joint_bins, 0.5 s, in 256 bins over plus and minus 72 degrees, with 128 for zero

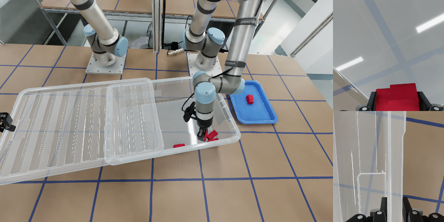R joints 62 -70 87 -108 -89 -38, 614 -553 205, 0 0 -100, 18 -98 0, 23. L joints -94 -117 -116 -24 105 115, 576 265 29, 23 24 -94, -87 48 -9, 58. Camera 816 15 707, -49 6 -87, 2 100 6

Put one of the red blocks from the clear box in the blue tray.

128 128 128 128 128 128 1 126 148 134 101 128 126 51
